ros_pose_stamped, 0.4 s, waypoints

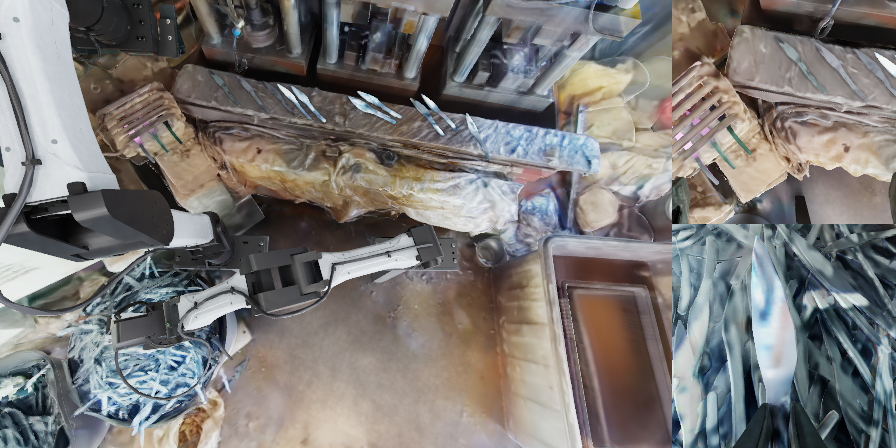R -168 414 415, -7 63 -77, 99 11 0, 11. L 273 278 831, 50 2 -87, 1 -100 -1, 98. Camera -136 -4 1216, 29 -5 -96, 0 -100 5
right_pose: {position: {x: -0.1676, y: 0.4138, z: 0.4151}, orientation: {x: -0.628, y: -0.702, z: -0.226, w: 0.249}}
right_gripper: {position: 0.0113}
left_pose: {position: {x: 0.2726, y: 0.2776, z: 0.8306}, orientation: {x: -0.966, y: -0.004, z: -0.260, w: 0.009}}
left_gripper: {position: 0.0982}

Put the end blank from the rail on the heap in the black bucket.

right_pose: {position: {x: -0.1674, y: 0.4138, z: 0.4143}, orientation: {x: -0.628, y: -0.702, z: -0.226, w: 0.249}}
right_gripper: {position: 0.0259}
left_pose: {position: {x: 0.2725, y: 0.2776, z: 0.8306}, orientation: {x: -0.966, y: -0.004, z: -0.260, w: 0.009}}
